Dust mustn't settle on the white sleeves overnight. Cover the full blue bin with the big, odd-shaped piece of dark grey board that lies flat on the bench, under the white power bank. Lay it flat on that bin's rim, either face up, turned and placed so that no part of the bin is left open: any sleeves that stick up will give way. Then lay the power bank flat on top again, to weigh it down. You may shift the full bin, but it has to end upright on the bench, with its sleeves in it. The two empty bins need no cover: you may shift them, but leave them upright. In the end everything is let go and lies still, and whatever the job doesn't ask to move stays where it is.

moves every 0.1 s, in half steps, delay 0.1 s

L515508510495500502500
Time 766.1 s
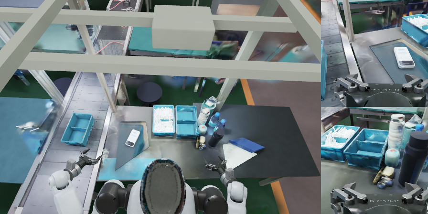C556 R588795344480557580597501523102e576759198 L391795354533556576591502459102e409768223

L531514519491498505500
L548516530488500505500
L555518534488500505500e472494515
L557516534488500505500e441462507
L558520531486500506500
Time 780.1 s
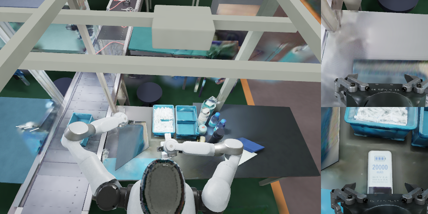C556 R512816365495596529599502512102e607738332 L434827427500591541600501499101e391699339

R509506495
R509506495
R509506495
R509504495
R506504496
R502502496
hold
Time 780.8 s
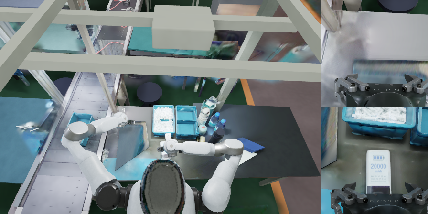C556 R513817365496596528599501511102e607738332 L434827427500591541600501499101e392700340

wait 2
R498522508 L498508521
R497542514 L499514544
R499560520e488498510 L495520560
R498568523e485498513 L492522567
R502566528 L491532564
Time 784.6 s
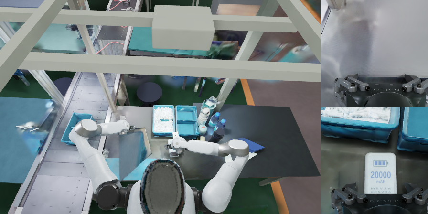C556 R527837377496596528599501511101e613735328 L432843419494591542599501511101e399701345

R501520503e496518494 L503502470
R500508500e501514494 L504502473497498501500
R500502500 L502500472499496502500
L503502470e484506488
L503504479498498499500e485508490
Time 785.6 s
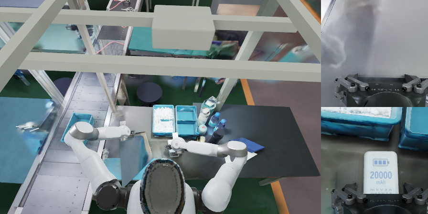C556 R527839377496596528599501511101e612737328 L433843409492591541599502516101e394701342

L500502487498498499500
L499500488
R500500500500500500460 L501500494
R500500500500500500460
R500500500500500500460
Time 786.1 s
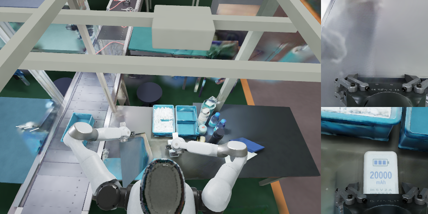C556 R527839377496596528599501511073e612737328 L433843407492591540599501516101e393701341

R498500499500500500460
R498500499500500500460
R498500499500500500460
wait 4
R500486496 L500478500501500498500
R500474491 L500456500502498496500
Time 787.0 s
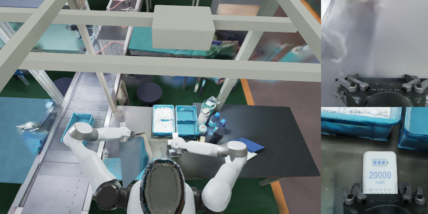C556 R528839376497596528599500511074e613737328 L433842406492591540599501516101e392700339

R499464493 L501440489506496492500
R498462495 L504436473509494487500
R499474497 L504462473505496489500e454492453
R499470497 L508480461506496487495e452508448
R502462496 L507486445511494481495
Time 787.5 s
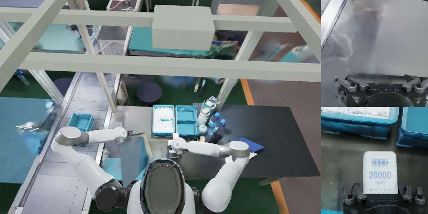C556 R528833373497596527599500511074e615734327 L433829402498589546597491521100e381696327

R499450497 L507490427513492478493
R499448497 L509490427511492477495
R497442501 L511490427511492477494
R498440504 L507490430513490478500
R498436508 L508492428511492477494
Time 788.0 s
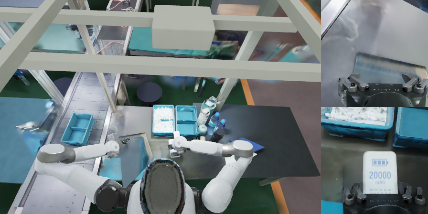C556 R528821371497596527599501511074e617730327 L433827385511581557591469526091e367702305

R498434508 L508490428511492477495
R497434510 L505488431512490479494
R497434510 L507490432512490479500
R499434511e505446507 L507492432511490477494
R497434514e505440509 L503494430511490477495
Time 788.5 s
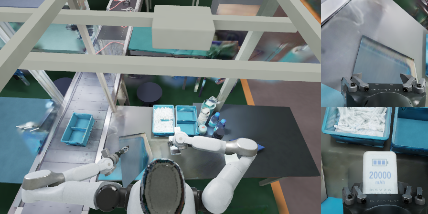C556 R528806372496596527599501511074e618722327 L434824367521571568581448528083e361710276

R500438522 L501492429512490479493
R498442526 L499494428512490479495
R493444537504502502490 L499496430511490478494
R492448547e488450516 L496500431510490480500
R494458553502504501490e482448518 L496500431511490481493
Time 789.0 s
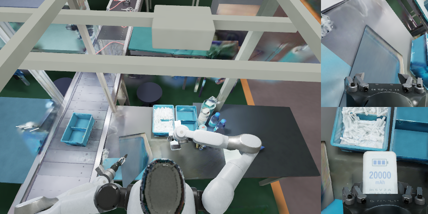C556 R527794377495596527599502510074e617713330 L435821350528557577566430527074e364713250

R498464559 L495504428511492481495e530510412
R496476563503504499490 L493506428511492481493e536514408
R492480563 L491508431511490483495
R489484564502504501490e472476522 L493508432511490483493
R491486564e472476522 L495508433511490483495
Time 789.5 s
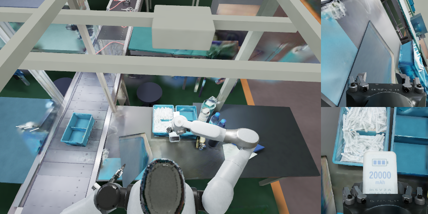C556 R525789391496596527600502507074e611706335 L436820332531542585550416523065e372716231

R497490565503504499490 L493512432509490482493
R495492564 L494512430509492482495e548520434
R493492564502504501490 L492512429511492483492e551524436
R493490564502506501490 L492512429511490483495
R493490564 L494514430511490483493
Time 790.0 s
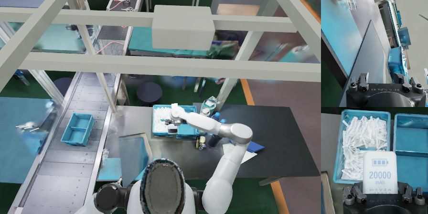C556 R523788406498596528600501504074e604704340 L435821314531527591532407516054e383721216

R490490562500504500490 L494514430509492482495
R492490558 L492516429508492484492
R492490556502504501490 L494516430510492485494
R497492534 L498526432511492483493e562548464
R500494513 L494536439509490482495e566560470
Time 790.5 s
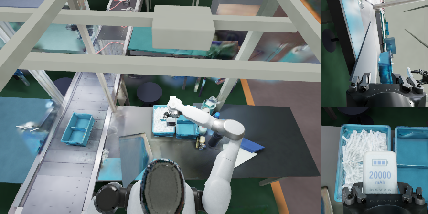C556 R521787418498596528600501502074e597704344 L436823297527511596514401508044e393730208

R498494504 L492530463505494489500
R498494504 L494536481504496493500
R498494504 L495538491505496494500
R500496504e497486501 L500540491504496493500
R501496503e497486501 L498532490503498495500e538536494
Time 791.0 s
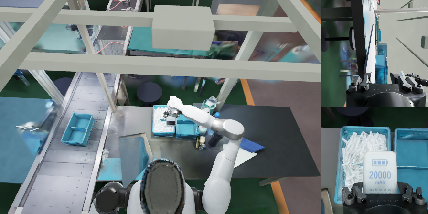C556 R521786419498596528600502502074e597704344 L435831292524504597504400503042e403741205

R504498502 L496526494e537528492
L492522498501496498500
L493516501
L497514501
L498512499501500498500
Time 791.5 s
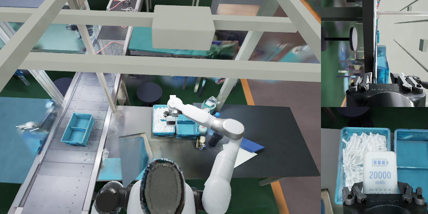C556 R521786419498596528600501502074e597703344 L434836292522503597502400502042e409748205

L500512500
L500514500e522518500
L501512498501498498500e524514496
L494506499
L496502500
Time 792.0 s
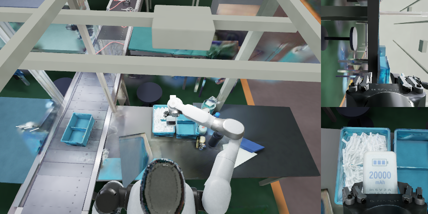C556 R521786419498596528600501502074e597703344 L435838292522501598500400501042e412751205

hold
hold
L501500516
L505500531
L508498546502500501493
L509500554502500501493
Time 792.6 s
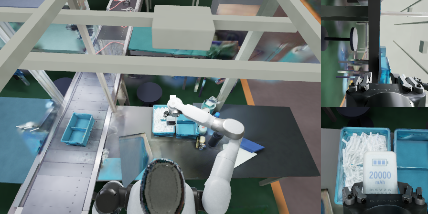C556 R521786419498596528600501502074e597703344 L436839296522502598500400502040e412752206

L509498558502500501491
L510498556502500501495
L508496546
L507498539e508510502
L503498521502500501468e509506500
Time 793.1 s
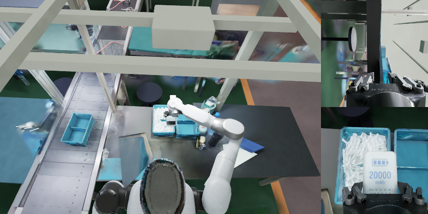C556 R521786419498596528600501502074e597703344 L438839309522501598501400501032e412755208

L500498509500500500468
L500500500500500500480
L500498500500500500494
L500498500500500500494
L500500500500500500494
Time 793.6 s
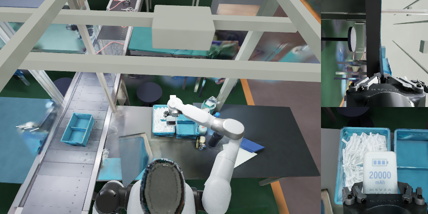C556 R521786419498596528600501502074e597703344 L439839310522501598501400500006e412754207

L500482500
L500462500
L503432504
L505412507
L507398508
L508396511
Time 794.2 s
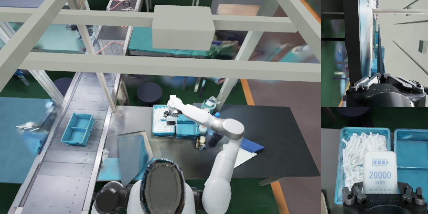C556 R521786419498596528600501502074e597703344 L439823310521502598501400502006e409743202

L518402522e497432474
L527408531503504499494e503444479
L536430540
L542452547503504499494
L548474552503504499494
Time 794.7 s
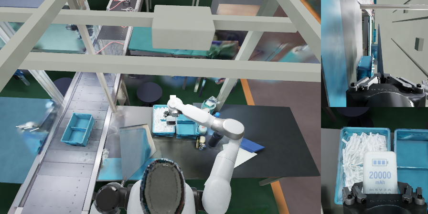C556 R521786419498596528600501502074e597703344 L446805317524502597501400501006e408732199

L551486554503506499494
L551492554501506498494
L551496554501506498494
L551496554503506499494
L550498553
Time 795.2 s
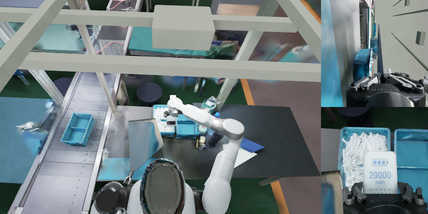C556 R521786419498596528600501502074e597703344 L458804331529501596501400501006e409741202

L550498553500504500494
L551496554501506498494
L549494555503506499494
L551498554503506499494
L552498552501506498494
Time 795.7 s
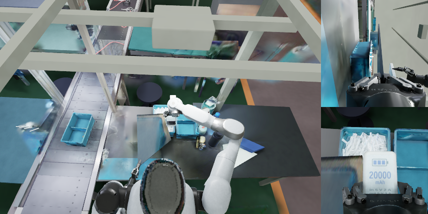C556 R521786419498596528600501502074e597703344 L471805345533501594501400501006e411753208

L551500551
L551500551500506500494
L549500551502506501494
L529498532
L526500524501502498494
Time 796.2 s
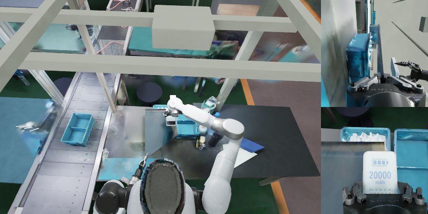C556 R521786419498596528600501502074e597703344 L481805357537500593502400500006e414765216

L529504527e494526530
L530500530500504500494e492528534
L523502520
L519500516
L516500512
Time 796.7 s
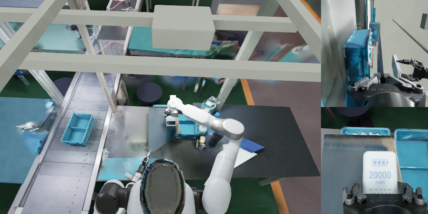C556 R521786419498596528600501502074e597703344 L487806362539501592502400501006e414770221

L514498513501502498494e490512520
L513500511e488510521
L511500510
L510502507
L509500509
